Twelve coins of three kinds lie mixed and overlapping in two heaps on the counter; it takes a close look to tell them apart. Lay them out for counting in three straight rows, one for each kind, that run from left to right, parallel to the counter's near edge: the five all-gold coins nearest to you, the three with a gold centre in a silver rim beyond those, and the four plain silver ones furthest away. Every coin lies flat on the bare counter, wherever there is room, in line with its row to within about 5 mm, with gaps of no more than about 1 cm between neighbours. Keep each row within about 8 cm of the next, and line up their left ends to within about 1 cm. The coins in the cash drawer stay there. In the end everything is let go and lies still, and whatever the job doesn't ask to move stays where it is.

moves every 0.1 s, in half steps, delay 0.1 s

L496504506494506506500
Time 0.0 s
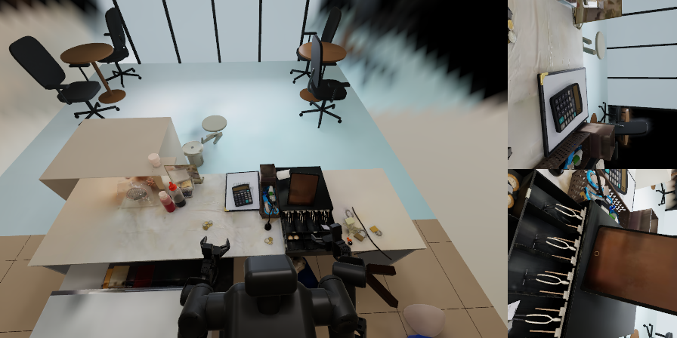C551 R589773367473555579594499533107e592769250 L455775361510524596600499490107e442760223

L489508513489514511500
L478508528482528525500e395504562
L469516538471538534500e361498596
L461510545471542540500
L458510549471540538500
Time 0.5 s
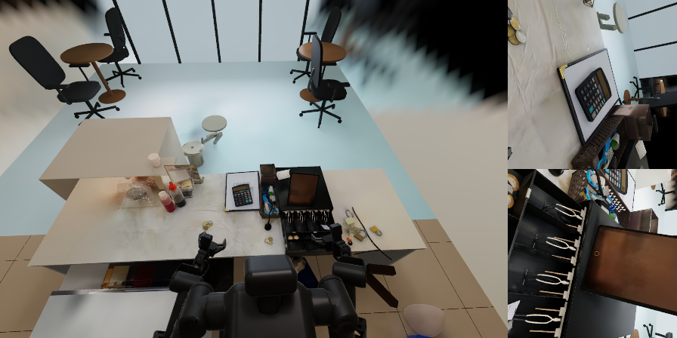C551 R589773367473555579594499533107e592769250 L451780365525546585593512466107e423759237

L458516547471540538500
L462518547471540538500
L463522545467540538500
L461522545467542538500
L459522545469540538500
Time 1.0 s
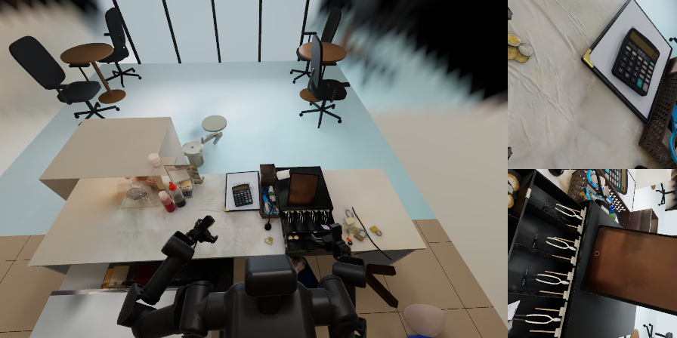C551 R589773367473555579594499533107e592769250 L442787376532577555566523429107e397744270

L459524545469540538500
L463524545469542538500
L463526545469540538500
L467530544467540536500
L467532544467540536500
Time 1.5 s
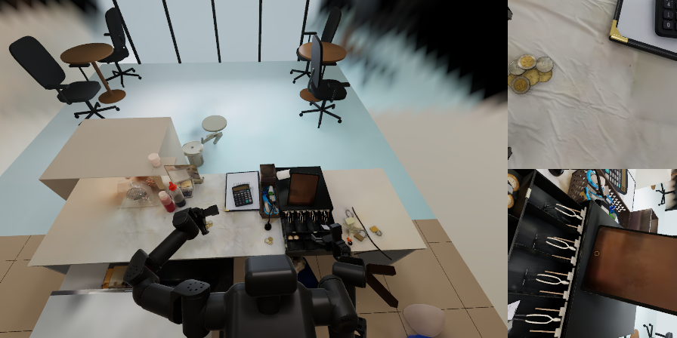C551 R589773367473555579594499533107e592769250 L432795385516597518527513405107e396732297

L471526536476528526500
L482520525485518517500
L489510511493508510500
L500502504
hold
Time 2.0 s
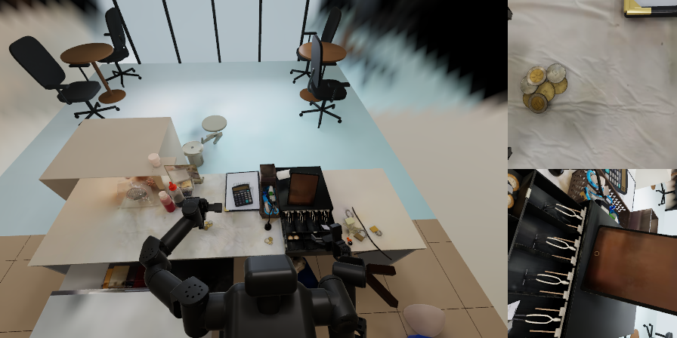C551 R589773367473555579594499533107e592769250 L427800391500600501507501400107e404731311

hold
hold
L502508496500508500460
L505514492502518498460
L503520482504534498460
L508520475506546498460
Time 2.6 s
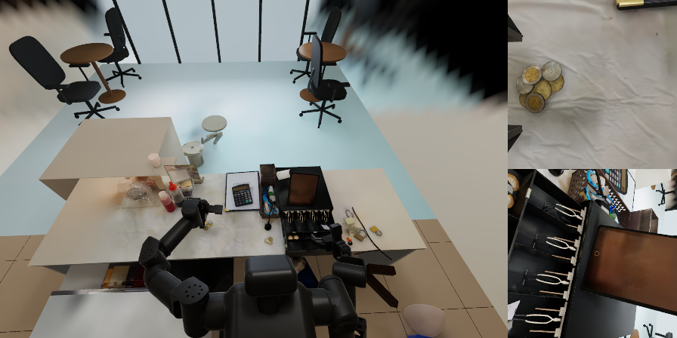C551 R589773367473555579594499533107e592769250 L428801391501600502496502400072e403731310

L508520471506550500466
L508520471506550500478
L506520478504536498492
L503520484502522498500
L499522492502510500500
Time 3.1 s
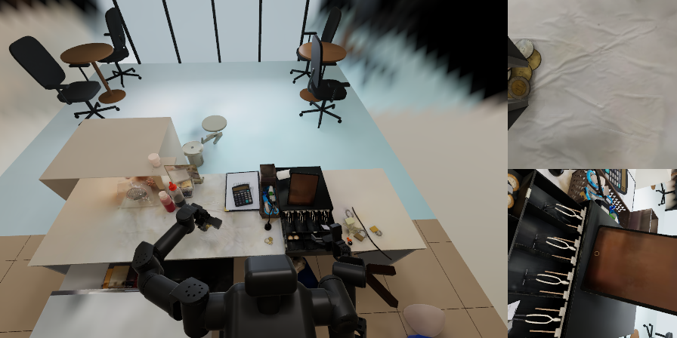C551 R589773367473555579594499533107e592769250 L431806385504600507458507409033e399730304

L496526496
L498522498
L502516498
L502512498
L502514498
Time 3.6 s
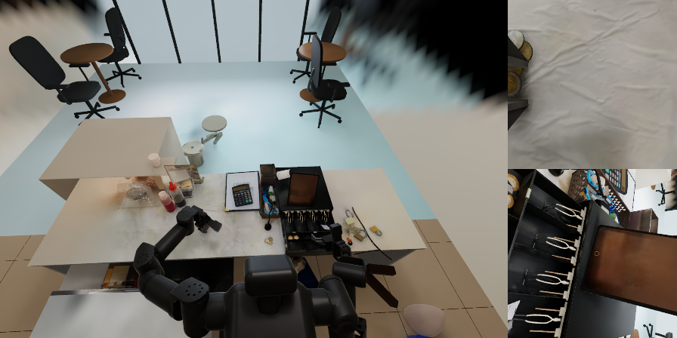C551 R589773367473555579594499533107e592769250 L430810384503600507456508411033e399731304

L502510498
L500506498
L500506496
L500506496
L500506496
L500506496
L500506496
L500506496
L500506496498500500487
L500506496498500500487
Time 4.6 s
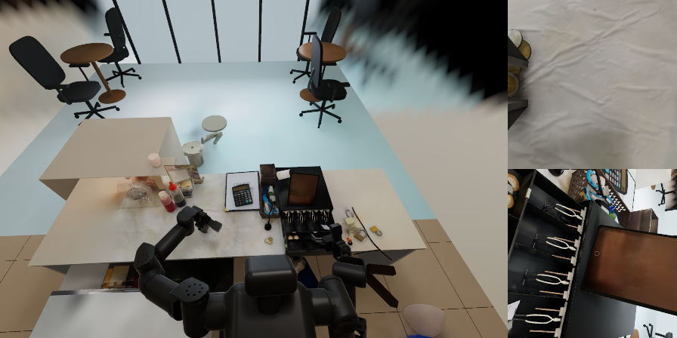C551 R589773367473555579594499533107e592769250 L430811385504600508456508411031e399732304

L500506494498500500491
L498506494498500500495
L498492494498500500495
L498480494498500500495
L500460498500500500505
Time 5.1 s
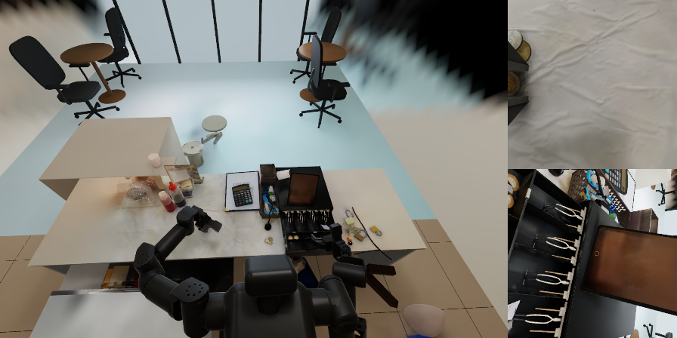C551 R589773367473555579594499533107e592769250 L430810384504600507456508411025e399731304

L500446502
L500464504
L500486504
L500496502
hold
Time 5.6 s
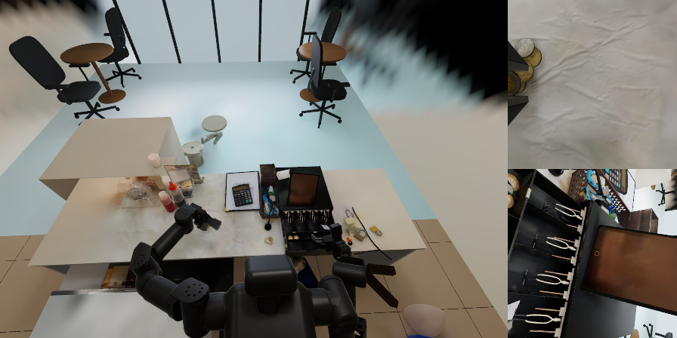C551 R589773367473555579594499533107e592769250 L430803384504600507456508411025e398729303

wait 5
L512502499498492500500
L526504498498484500500
L558512498496470500500
L576516498492456501500
L592520497492454499500
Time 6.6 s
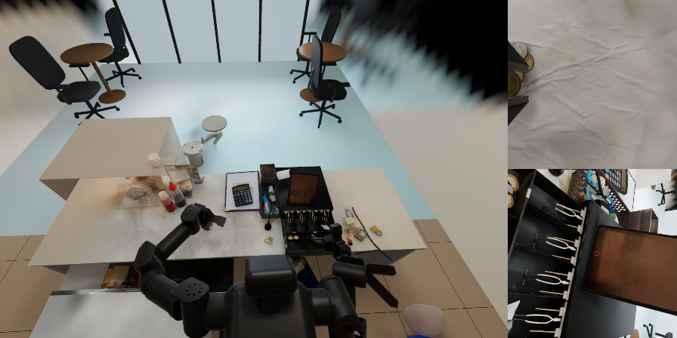C551 R589773367473555579594499533107e592769250 L437804384501600505474505404025e401732306

L590524497494452500500
L569526495494466500500
L548524496496480500500
L516522497498488502500
L508524497
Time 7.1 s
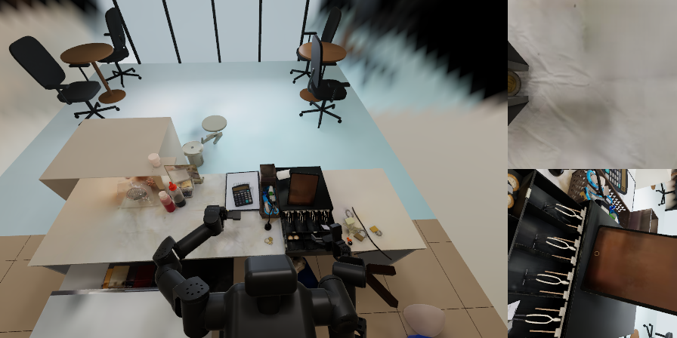C551 R589773367473555579594499533107e592769250 L453809384500600501506501400025e412741313

L498518498500500500514
L500510498500500500507
L500508500
L498510500
L500510500
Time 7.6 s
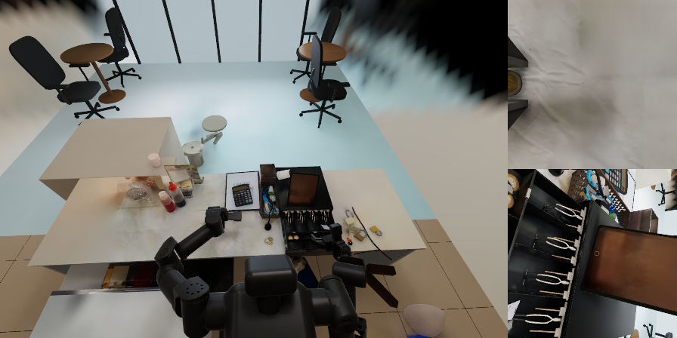C551 R589773367473555579594499533107e592769250 L454811384500600501507501400032e414742313

L500506500
L500506498
L500506498
L500506498
L500506498
L500506498
L500506498
L500496498
L500484498
L492476505498492500500
L483474513500482500500
L468470524500462500500
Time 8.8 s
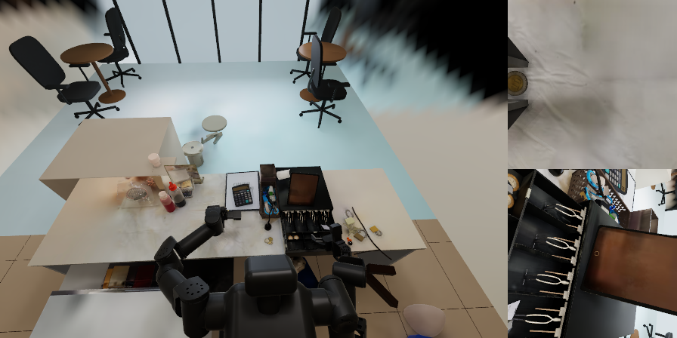C551 R589773367473555579594499533107e592769250 L452809384500600500511500401032e414741314

L459464533498450500500
L455468539498444498500
L455476539498444498500
L455486535496444498500e528480534
L455490537496444498500e531480536
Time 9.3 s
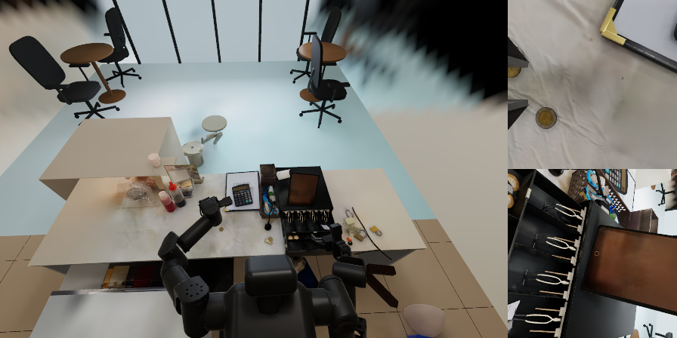C551 R589773367473555579594499533107e592769250 L442802392502600497554497416032e418739319

L464492529500458500500
L478496520500472500500
L489500509500488500500
L498498506
hold
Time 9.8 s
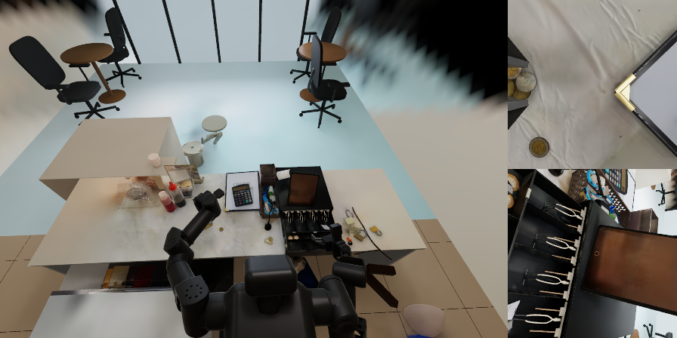C551 R589773367473555579594499533107e592769250 L435801397503600497575496434032e423737324

hold
L500512500500514500500
L502524498500530500500
L498530494498534500500
L498530494498534500500
L496530496500520502500
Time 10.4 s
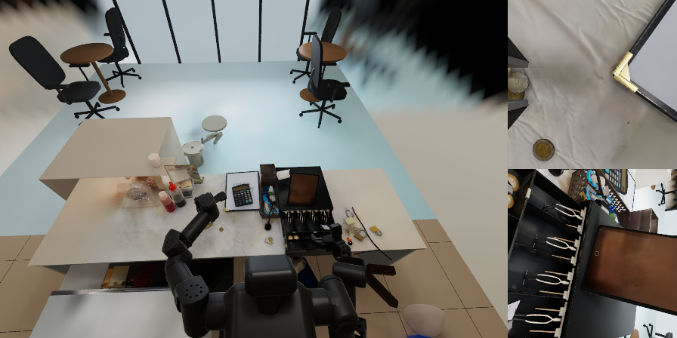C551 R589773367473555579594499533107e592769250 L436806397503600496559495420032e422738323

L496530496
L498522498
L502514498
L500510500
L502510500
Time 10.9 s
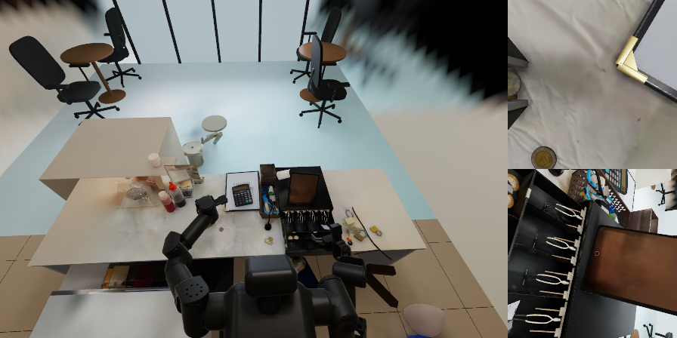C551 R589773367473555579594499533107e592769250 L435811397502600496555496417032e422740321

L500508500500498500488
L500508498500500500488
L500506496500500500491
L500506496
L498494496
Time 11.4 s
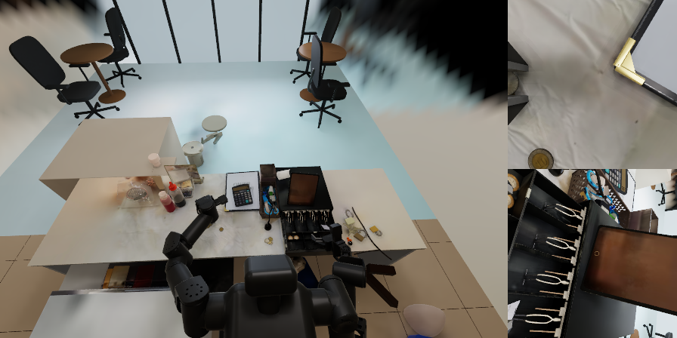C551 R589773367473555579594499533107e592769250 L436811397503600497555496417024e422740321

L498480496
L498460498498500500506
L498444502
L498464504
L498488502
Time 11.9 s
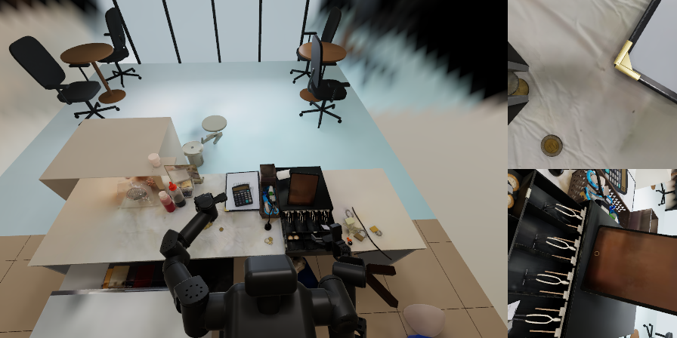C551 R589773367473555579594499533107e592769250 L436804397503600496555495417024e420737322

hold
hold
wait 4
L510502499502508500500
L520504499502516500500
L540510499504534502500
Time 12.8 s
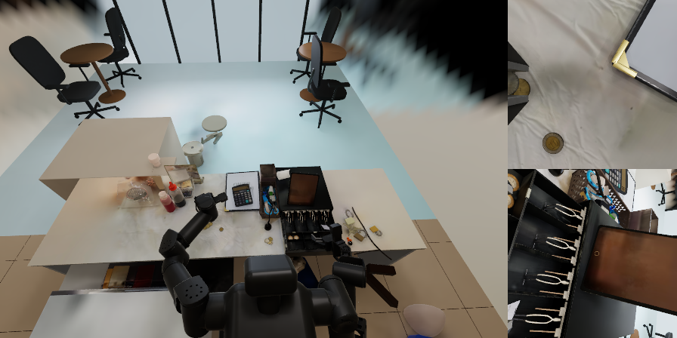C551 R589773367473555579594499533107e592769250 L437803396503600496552495415024e419737321

L554514500506548502500
L562518497504552502500
L560520498504550502500
L548518500504538500500
L534518499502526500500
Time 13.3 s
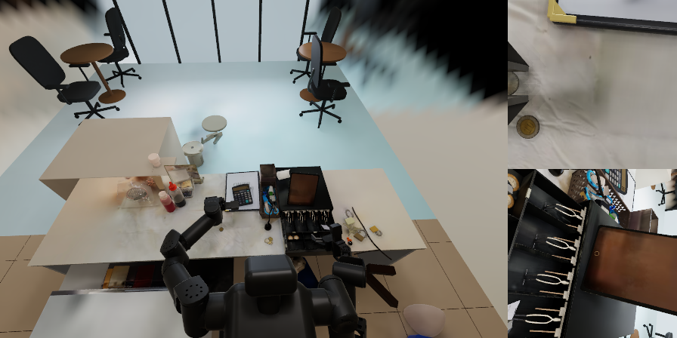C551 R589773367473555579594499533107e592769250 L450807396500600499514499401024e419738321

L516518501502512500500
L506520500
L502514500500500500514
L504508502500500500508
L504502502
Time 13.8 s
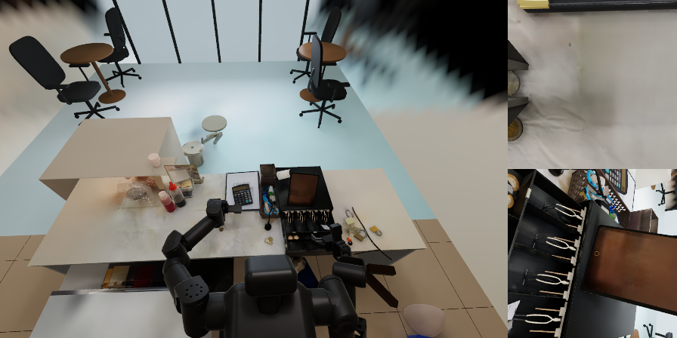C551 R589773367473555579594499533107e592769250 L453811396500600500507500400030e420740321

hold
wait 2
L502490502
L502478502
L488474501500490500500
L476476500498482498500
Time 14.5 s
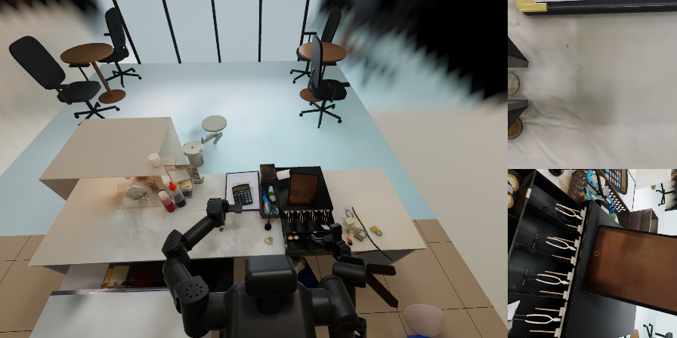C551 R589773367473555579594499533107e592769250 L453809396500600500507500400033e420739321

L458472501496464498500
L442466502494448498500
L436472501494444496500
L434480501494442496500
L434488501494442496500
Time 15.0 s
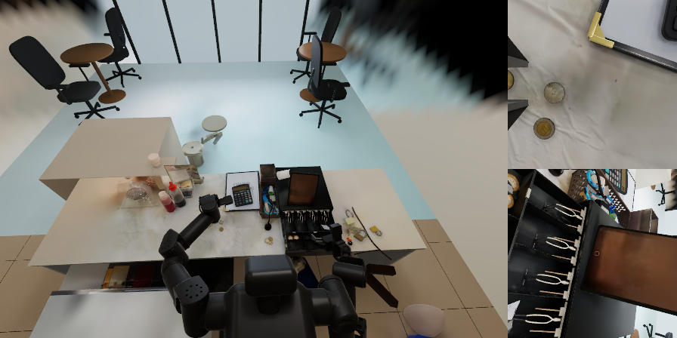C551 R589773367473555579594499533107e592769250 L441803395503600496545495411033e418737321

L436492501494444496500
L454494501494458498500
L472496502496472498500
L492496503498488498500
L498498502e496490504
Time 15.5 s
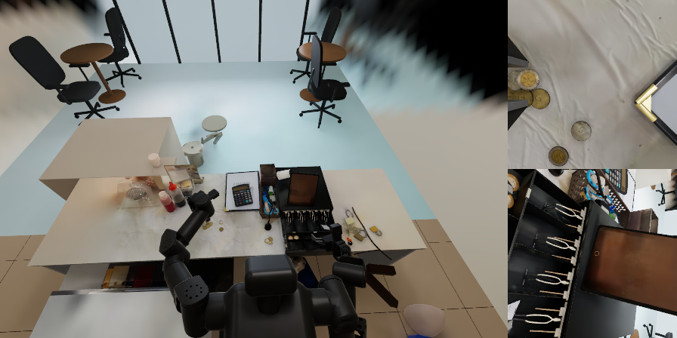C551 R589773367473555579594499533107e592769250 L428802395507600494574491434033e420736323

hold
L496496502
L498496502
L498496502
hold
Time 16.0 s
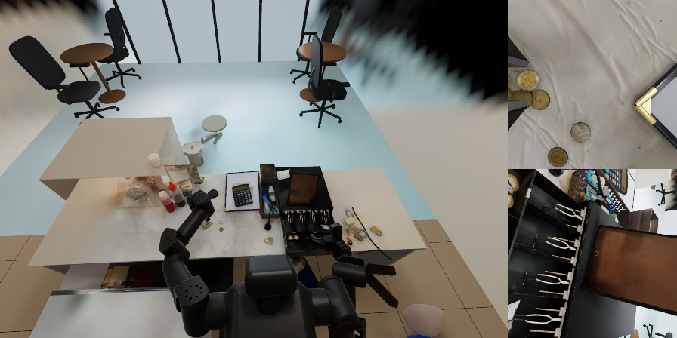C551 R589773367473555579594499533107e592769250 L428802395507600494575491434033e420735323

hold
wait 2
L500524500
L500546500
L504548496
L504536498
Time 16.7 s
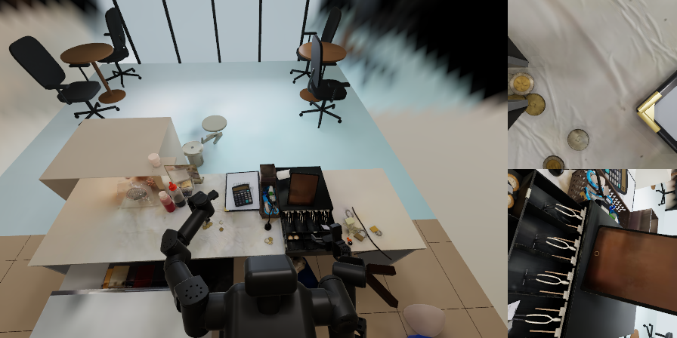C551 R589773367473555579594499533107e592769250 L428806396507600494575491434033e421736323

L502522500
L502516498
L502512500
L502512500
L502508500500500500487
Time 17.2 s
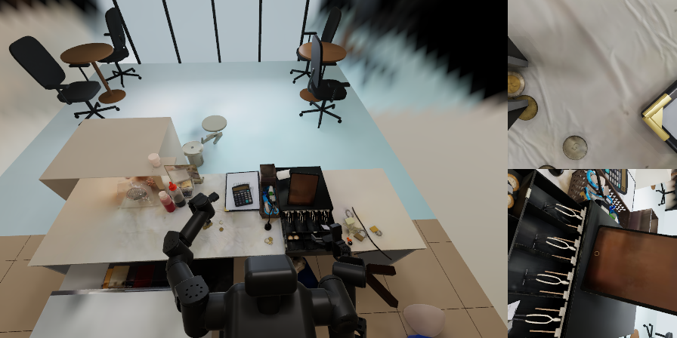C551 R589773367473555579594499533107e592769250 L428811396507600494575490434033e423738323

L502508500500500500487
L502506498500500500492
L502506498500500500495
L502494496500502500495
L500480496
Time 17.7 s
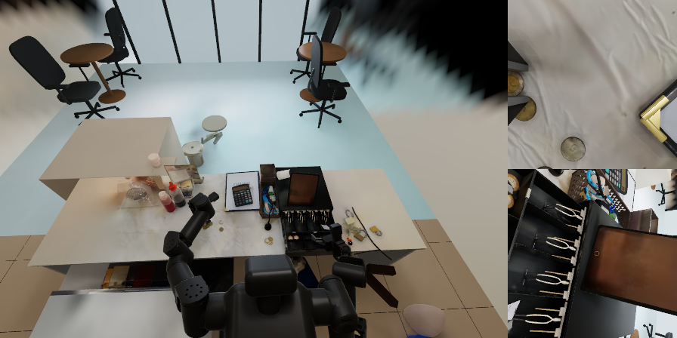C551 R589773367473555579594499533107e592769250 L428811396507600494575490434025e423738323

L500462500500500500506
L500448504
L500466504
L498490502
hold
